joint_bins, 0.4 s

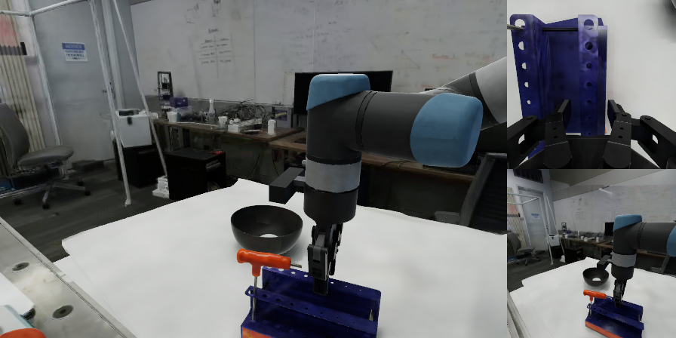R joints -176 -73 102 -121 -90 -18, 559 177 91, 1 0 -100, 38 -93 1, 44. Camera 321 538 405, 71 -64 -31, -67 -74 -2

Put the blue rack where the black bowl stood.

128 128 128 128 128 128 132
